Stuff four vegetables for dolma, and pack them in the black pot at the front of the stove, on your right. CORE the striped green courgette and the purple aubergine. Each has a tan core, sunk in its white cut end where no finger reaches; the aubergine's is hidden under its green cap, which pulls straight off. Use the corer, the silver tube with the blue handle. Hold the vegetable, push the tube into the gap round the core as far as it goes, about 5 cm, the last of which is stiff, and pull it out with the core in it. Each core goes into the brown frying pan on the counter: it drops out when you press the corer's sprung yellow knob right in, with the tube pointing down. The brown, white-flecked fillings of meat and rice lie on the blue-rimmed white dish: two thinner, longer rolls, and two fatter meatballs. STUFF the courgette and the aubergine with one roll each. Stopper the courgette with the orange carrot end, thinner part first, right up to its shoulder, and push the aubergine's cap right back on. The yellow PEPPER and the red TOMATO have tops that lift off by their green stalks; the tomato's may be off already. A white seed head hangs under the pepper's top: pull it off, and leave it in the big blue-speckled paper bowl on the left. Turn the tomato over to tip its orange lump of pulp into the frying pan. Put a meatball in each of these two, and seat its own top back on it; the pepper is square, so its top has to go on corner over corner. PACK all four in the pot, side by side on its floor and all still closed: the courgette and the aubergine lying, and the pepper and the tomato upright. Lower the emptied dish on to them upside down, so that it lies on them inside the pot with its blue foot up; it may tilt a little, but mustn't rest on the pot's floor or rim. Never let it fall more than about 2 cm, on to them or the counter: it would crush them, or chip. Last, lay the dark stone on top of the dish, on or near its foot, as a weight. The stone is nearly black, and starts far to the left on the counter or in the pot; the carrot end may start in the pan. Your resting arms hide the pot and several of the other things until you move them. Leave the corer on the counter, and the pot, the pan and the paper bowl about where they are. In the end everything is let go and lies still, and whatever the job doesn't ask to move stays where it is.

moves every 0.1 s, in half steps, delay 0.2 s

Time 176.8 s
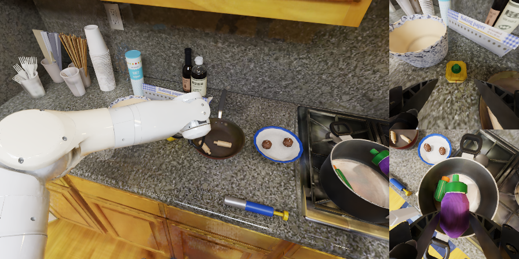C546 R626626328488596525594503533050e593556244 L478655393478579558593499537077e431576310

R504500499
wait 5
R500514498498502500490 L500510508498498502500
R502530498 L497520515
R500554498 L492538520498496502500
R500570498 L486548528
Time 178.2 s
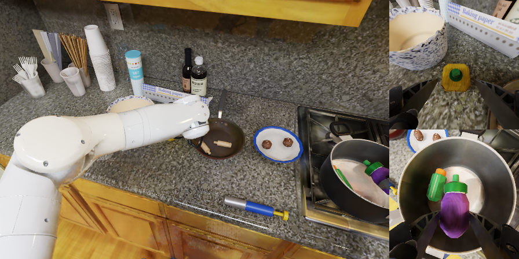C546 R628640328489596524595503531050e596560243 L476663399476579557592500539077e435582311

R495556497 L495516505500498500460e498520502
R496548499 L498508502500500500460e498516502
R494536501 L502506498498500498460
R496528499 L502504498500500500460
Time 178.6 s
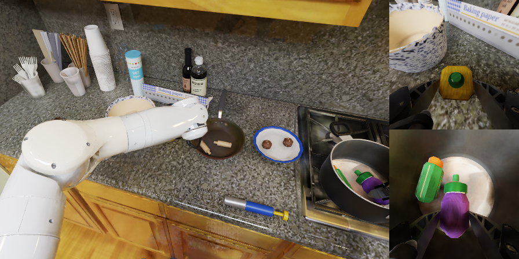C546 R628652328489596524595503531050e598564242 L475666401475578557592501540060e436584312

R496512501498500500514 L502504498500500500460
R496504501498500500511 L502506498500500500460
R497500503500500500509e505508495 L500506498
Re507510492 L500504498
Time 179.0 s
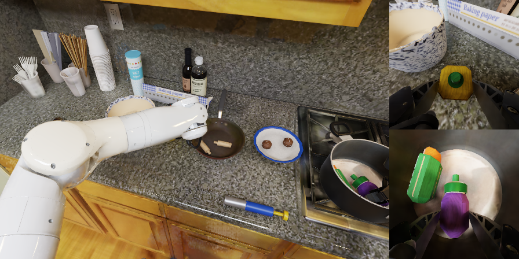C546 R627657328489597524595503531055e599566243 L475666401475578557592500540058e436585312

L500504498
R498504498 L500504498
R498502498 L502488498
L502470498
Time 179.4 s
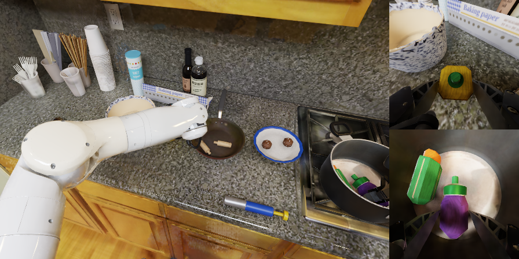C546 R627656328489596524595503531060e599567242 L475666401475578557592500540058e436585312

L512446487500510500490
L519436475500520500490
L518454480500516498490
R498484500 L524466468500522498490
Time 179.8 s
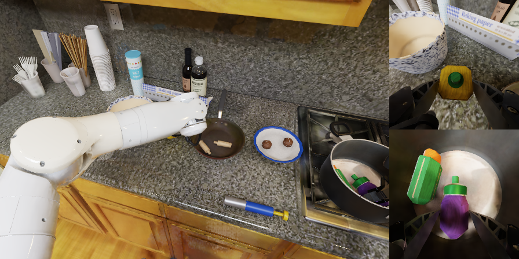C546 R627656328489596524595503531060e599567242 L475659399477579557593501536058e433581311

R498466500 L531470452500532500490
R501440504 L536472447502538500490
R505426503 L538480447502538500490
R507444505 L524490462500524500490
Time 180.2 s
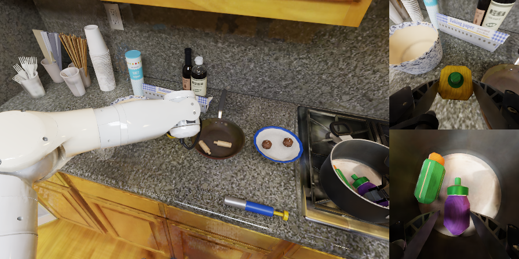C546 R626652327488597523595505531060e599565242 L480652392489579560598501518058e424576308

R503444505 L523496466500522500490
R496436501 L524498462500526500490
R497430505 L522500460498526500490
R475450507504496499476 L527500455500532500490
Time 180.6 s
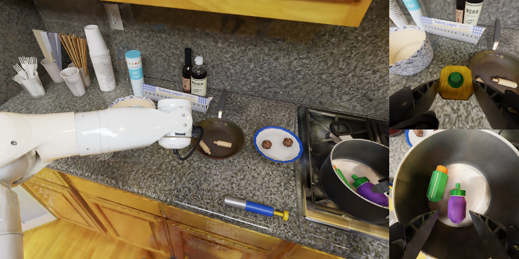C546 R625639328488597523595505531060e597561242 L486650382502579562600501495058e415573305

R451466511506494501476 L531500446500538500490
R433482511507492503487 L533504437498538500490
R429488513509492502500 L536502439500538500490
R427494512507490503500 L534504439500540500490
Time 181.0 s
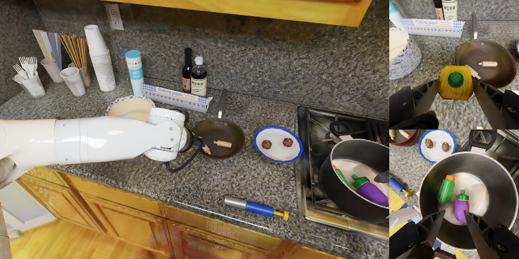C546 R617632329487596525594504534037e595557239 L492650372518579559596501470058e408573302

R425492512507490503500 L534510439500540500490
R427494512507492503500 L532516440500538500490
R427494512507492505500 L532524438498538500490
R429496511507492503500 L526536449498532500490
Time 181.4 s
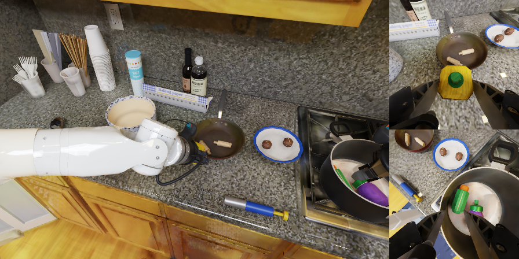C546 R604632331484595528592504539037e596556235 L498651362532579553585501447058e403574299

R427496512507492503500 L520546459498524500490
R424496510507490503500 L509556474496512501490
R428496509507490503500 L501560487
R428498509505492503500e488484503 L499546494
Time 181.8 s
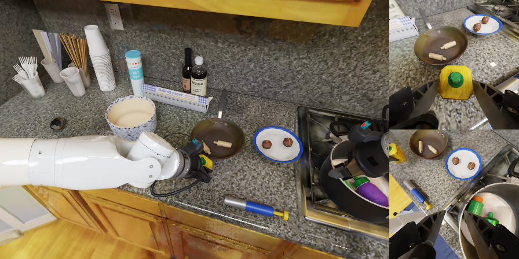C546 R589632333481593531589504545037e597556232 L503657353542579545572501431058e400577298

R427498512505492503500e485478505 L499532496
R430498509504492501500 L502516500500500500520
R430498509507492503500 L500508500500500500520
R428498509507492503500 L500502502500500498516
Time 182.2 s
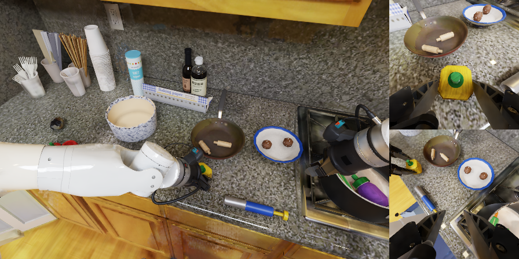C546 R573631336476591533586504550036e595554233 L503665352542579544572501430060e401580299

R426502508505492503500e482480512
R426504508505492503500e477474517 L495486495
R432502507504492499500 L492470492
R438500507504492499500 L489446488502504500500
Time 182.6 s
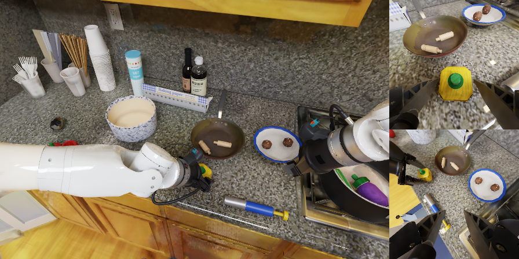C546 R559631338472589536584504555036e594552234 L503665352543579544572500430077e400579299

R441500509504492501500 L487432486503506497500
R454504506 L489440488501504496500
R446506506502494502500 L490460494505512487468
R434506508505492503500e478484521 L487470499508524480468
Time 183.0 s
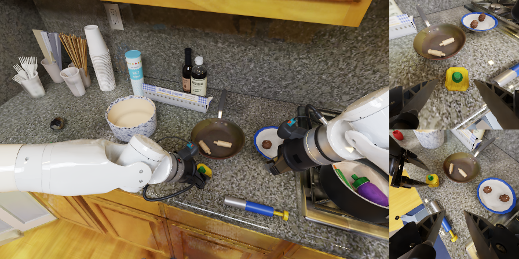C546 R547631340470588538581502559036e591550237 L500655350544578544570500429077e394578294

R428512506505492503500e477486525 L477486497507526478482
R434516506504492501500 L479492498507526476500
R430518507502492502500 L480496500505526474500
R430520507502492502500 L479494507507526476500
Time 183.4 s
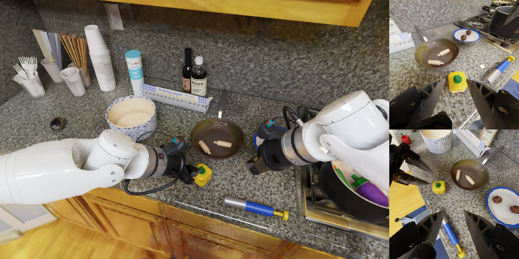C546 R534632342467586539578502562036e587548241 L498648350563567539556496417046e384582284

R433522504504492501500 L477494507507524476500
R439524503502494502500 L477494505507524476500
R446522504502494502500 L475496507509526476500
R452518504502494502500e494514528 L475498509507524478500
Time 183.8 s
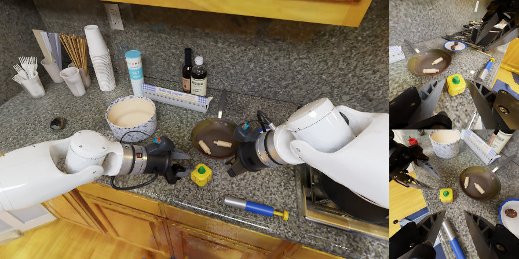C546 R521635344463584541575501566036e584547247 L495644350581551528536493407046e378588277

R471514500e500512518 L481504508504512489500
R476514501 L485502505504514489500
R476516503500498502500 L488494501505520485500
R476514503 L482504510503514487500
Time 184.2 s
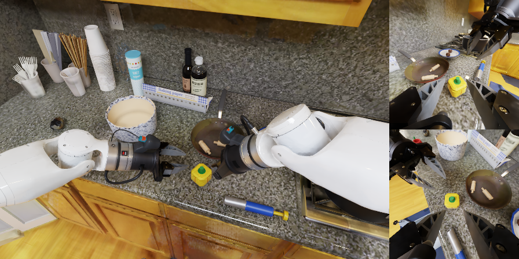C546 R513638345462583541573500569036e582549252 L492642350592536515518495402046e378590278

R486516503500498500500 L487502505504512489500
R489514505 L490502502504512491500
R493514506 L491502504504510491500
R495512505 L493502504503508493500
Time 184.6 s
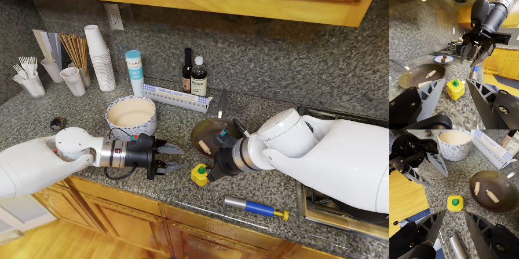C546 R509641345460582540572501570036e581549255 L489641351596528507508497400046e380590281

R497512505 L493500504501508494500
R497512507 L495496503503508493500
R499510506 L497502503
R501504504
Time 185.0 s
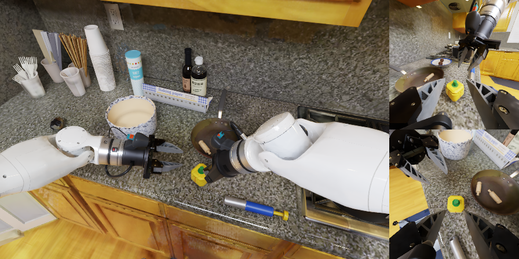C546 R508643346460582540571501570036e580550256 L488640351598522501502499400046e383591284

hold
R501500504
R501500504
hold
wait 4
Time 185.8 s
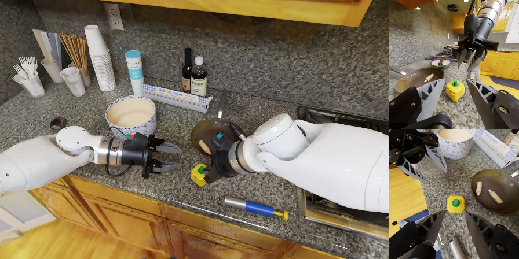C546 R508644346460583540571501570036e580551257 L488641351598521500501499400046e383591285

hold
R497510507
R493522514502500500500
R486538519
R480548523
R481546518
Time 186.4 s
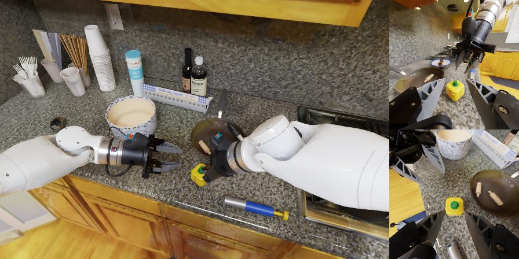C546 R507647349460582541572500570036e579552260 L488641351598521500501499400046e383591285

R485538514
R488526511
R492520508e499518515
R495512503502498500464e506514507
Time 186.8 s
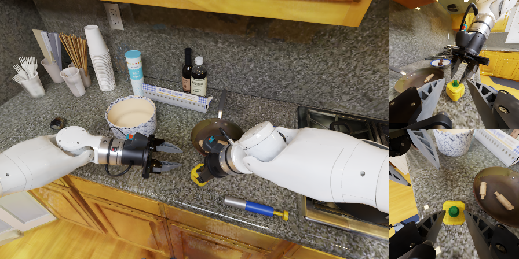C546 R503654352460582541572500570036e576555266 L488641351598521500501499400046e383591285

R498506500500500500464
R502500498500500500479
R500500498500500500489
R500500498500500500489
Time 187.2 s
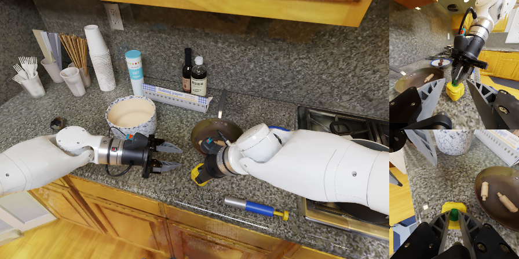C546 R503656353460582541571499570012e576557268 L488641351598521500501499400046e383591285

R500500498500500500489
R500486498
R499470496
R498442498 L506502501
R498432500 L513504503
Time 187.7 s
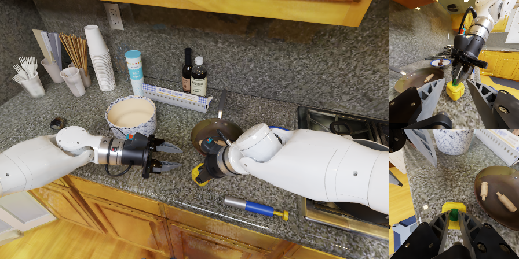C546 R503655353461582541572499570012e576557267 L488641351598521500501499400046e383591285

R497436505 L513506503
R501448504 L511506504
R500456502e510494488 L511506504
R500462502e510498490 L509504504
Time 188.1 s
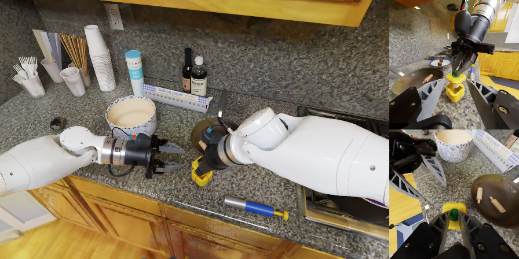C546 R502645353461582541572500570012e576553264 L490641351598521500500499400046e384591286

R499470504 L507504503
R500478502 L505502503
R500478502 L505502503
R500478500 L507502503
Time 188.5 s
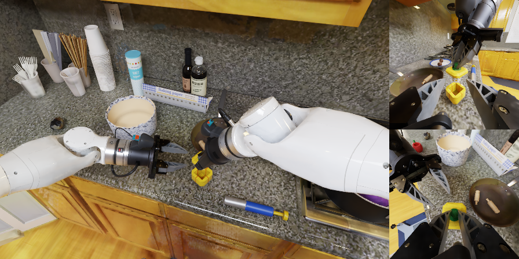C546 R502638353461582541572499570012e577552262 L492642352598521500500499400046e385592288

R500480500 L505504503
R500480502 L505502503
R500484502 L505502503
R500488502
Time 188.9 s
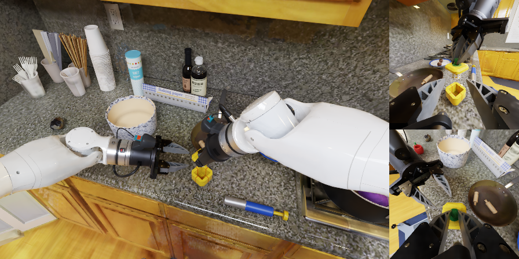C546 R502636353461582541572499570012e577551261 L493643352598521500500499400046e386592288

R500494500
R500496500
R500496500
R500496500
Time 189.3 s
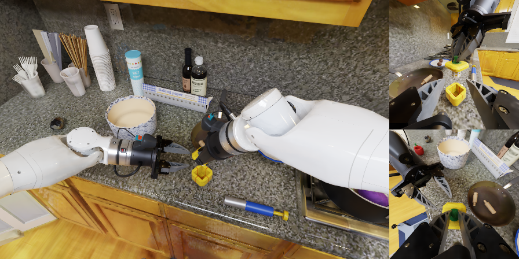C546 R503634353461582541572499570012e576550261 L493643352598521500500499400046e386592289

R500496500
R500496500
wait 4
L514504499
L530510498500502500500
L545514492
L544514497
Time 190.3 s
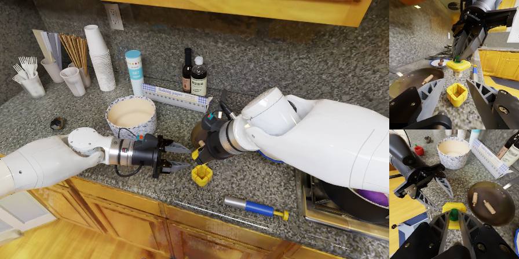C546 R502634353460582541572499570012e577550260 L496644352598521500500499400046e388592290

L530508498
L524504497
L524504499
L516502497500502498460
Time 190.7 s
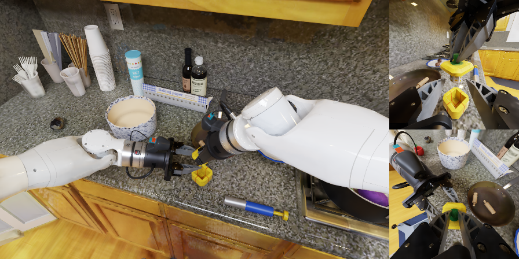C546 R502634353460582541572499570012e577550260 L503646352598521500500499400046e391592293

L505500497500502498460
L498502500500500500470
L498500500500500500476
L498500500500500500476
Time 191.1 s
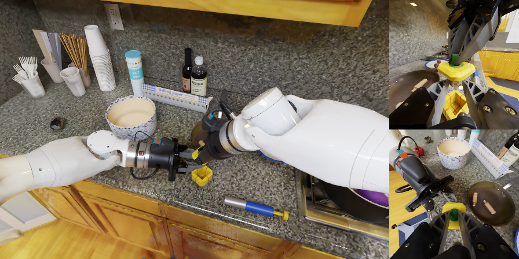C546 R502634353460582541572499570012e577550260 L505646352598520499499499400025e392593294

L498500500500500500476
L498510500
L498516500
L498516500
L498516500
L498518500
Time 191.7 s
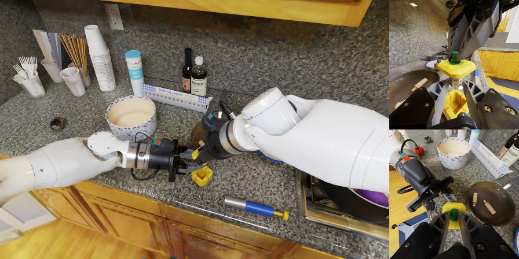C546 R502634353460582541572499570012e577550260 L505647352598520499499499400025e393593295

L498520500
L498514500
L498512500
L498512500
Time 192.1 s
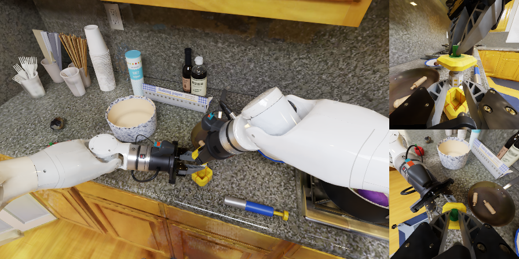C546 R502634353460582541572499570012e577550260 L505650352598520499499499400025e393594295

L500510498
L500506498
hold
hold
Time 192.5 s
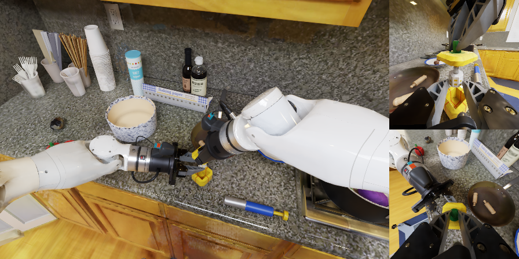C546 R502634353460582541572499570011e577550260 L505651352598520499499499400025e393595296

hold
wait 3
L484500499
L466500501
L444496508498498502490
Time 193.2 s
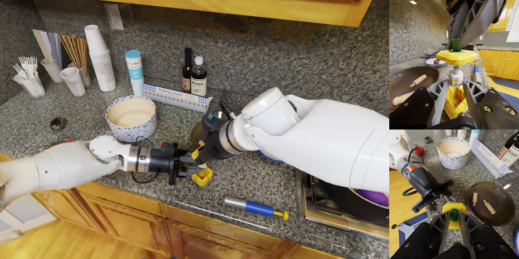C546 R502634353460582541572499570011e577550260 L505651352598520499499499400025e393595295

L434490514499494504490
L441476529497488507490
L455464536494486510490
L464452541494484511490
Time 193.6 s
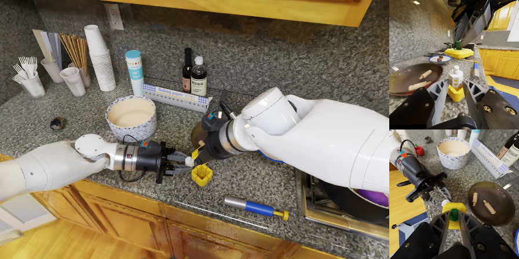C546 R502634353460582541572499570011e577550260 L494651354597523502502498400025e389593291

L463452545495482513490
R490508500 L463458547495482513490
R478518503 L464462549495482513490
R460532503 L460472552495480513490
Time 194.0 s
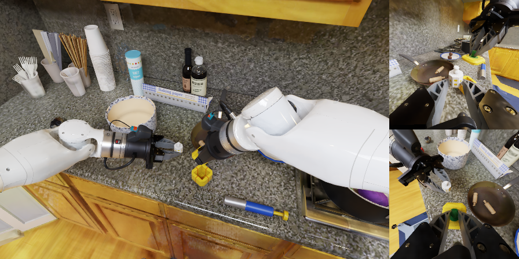C546 R502634353461582542572499570011e576550261 L485643362594532512515493401025e384589286

R449542503 L457478556495478513490
R446546504 L453486557493478516490
R446546504 L451490558493478516490
R446546504 L453494557493478516490
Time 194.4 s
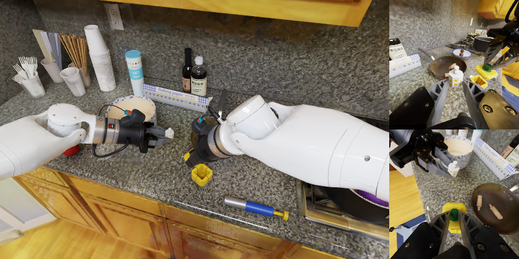C546 R494641355461582542572499569011e571552266 L475639374586545525532490406025e383585284

R446546504e472532541 L453496557493478516490
R445546502e472536539 L455496557493478516490
R443548502 L453496557493478516490
R455554500 L453496557493478516490
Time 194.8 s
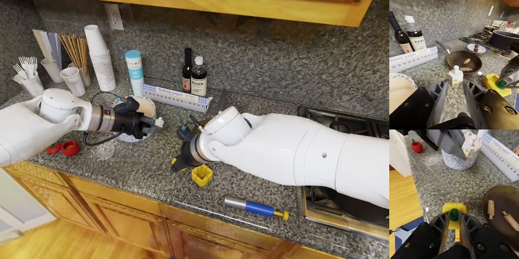C546 R485648357461582542572498569011e566556273 L467639384576555534546490412025e385583285

R467560499496498501490 L452496560493476516490
R483560498 L453496557493478516490
R495556497 L453496555491478516490
R501542496 L451496558491476516490
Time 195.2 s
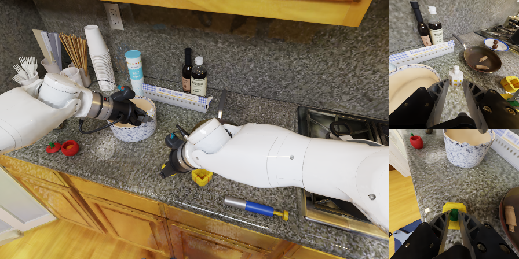C546 R477657358460582541571499570011e561562279 L458639396563566542561492421025e389579289

R502530498e504524509 L451494558493476516490
R500516500500500500518e506518507 L449498556493478516490
R498508498500500500518 L449504556491478516490
R496502499500498500513 L457524546493480514490
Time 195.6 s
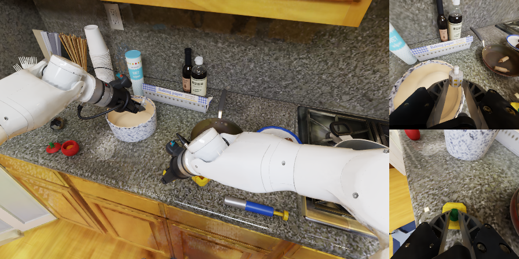C546 R478665358461582541571499570013e560566281 L448639407547575547574496432025e397576296

R495502497 L463542539494484510490
R501486494 L474564520495490505490
R504470491 L487570507498494502490
R521452493500504502500 L494568499
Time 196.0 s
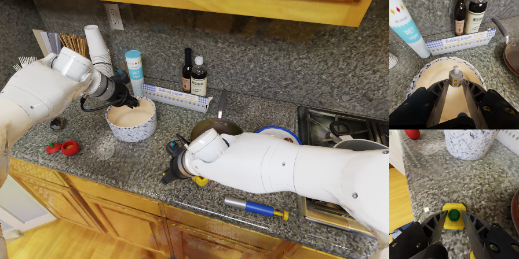C546 R478665358461582541571499570028e561566281 L441644416535581548581500442025e406577302

R538446496500506502500 L502560498
R531462499 L503534497
R530478506500506500520 L502518498
R535492503498508500520 L502510502
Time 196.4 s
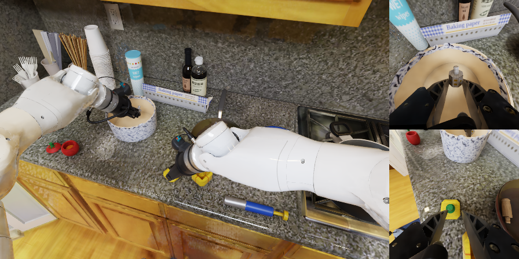C546 R484656357462582542573499568028e566562277 L439658417532581548582501443025e407582303

R541494508498508500510e528508488 L502512500
R525498503e519510494 L502506500
R515498503500502502500 L502500502500500500516
R517500504500504500500 L502498502500500498516
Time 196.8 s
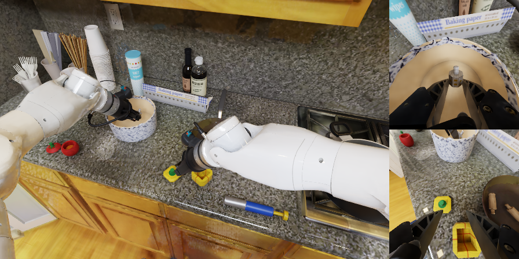C546 R490654358464583543576500565047e569561274 L439660417533581548582501443025e407583304

R519502502 L502498500500500498512
R516502501
R516500501500502500500
R515500503500504500500
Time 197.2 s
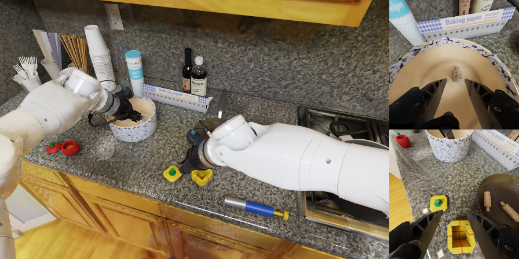C546 R493654359464583544577500563047e571562273 L440660417533581548582500443039e407583304

R515500501
R512500499498502500500
R508502498
hold
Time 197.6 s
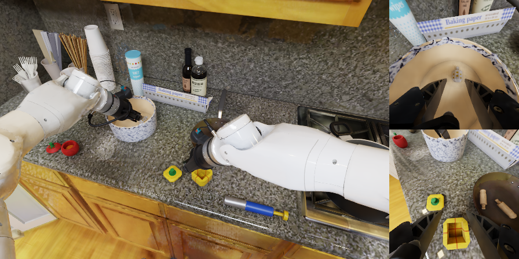C546 R496653360465582545579500562047e573562273 L440660417533581548582500443039e407583304

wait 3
R528498506500506500500
R556494514500512500500
R569492518500514498500 L500484500
R567490516500514498500 L500468500
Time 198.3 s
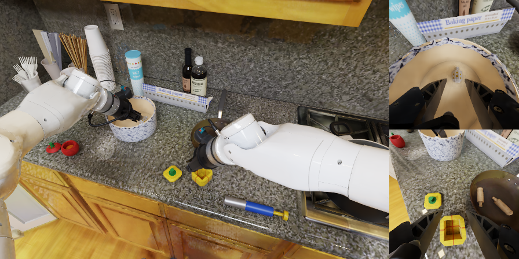C546 R501653360466583545580500560047e574562271 L440660417533581548582500443039e407583304

R561490515500512500500 L500446500
R556492514500510500500e526510486 L499436496
R546494513500508500500e522512489 L500436498
R549492516500510500500 L508446480500502502500
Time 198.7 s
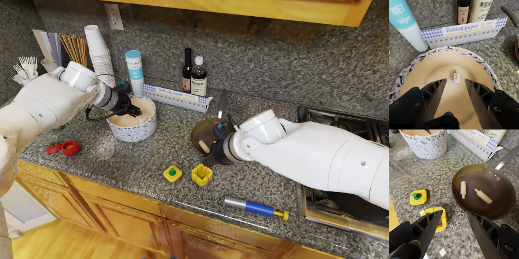C546 R514652363471583547585500552047e579562268 L440652416534581548582499443039e406580303

R559494516498512500500 L516450462
R541496511500508500500 L512470473
R546494513500508500500 L521488465500506500500
R558492514500510500500 L525502445
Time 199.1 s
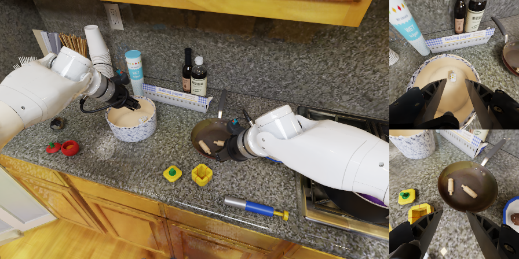C546 R525651366475584548589500546047e583563265 L443640411534581548582500443039e401574298

R572490519502514498500 L528500441500504500500
R569490518500514498500 L536502439500508500500e470480468
R570490520500514500500 L533506437500508500500e475478469
R567490518500514500500 L524512440499506504500
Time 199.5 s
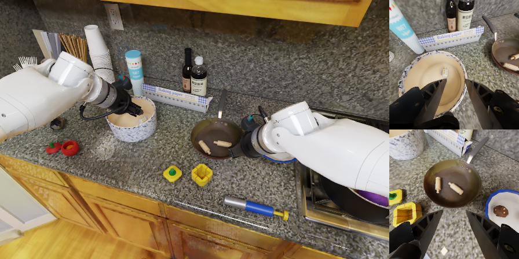C546 R537650368479584550592500538047e585564263 L448640400536581547580499440039e394572292

R567492516500512498500 L524512440
R565490517500512500500 L531510434500504500500
R563492515500512500500 L530510438500506500500
R556492514500510500500 L532508440498506500500e485492477
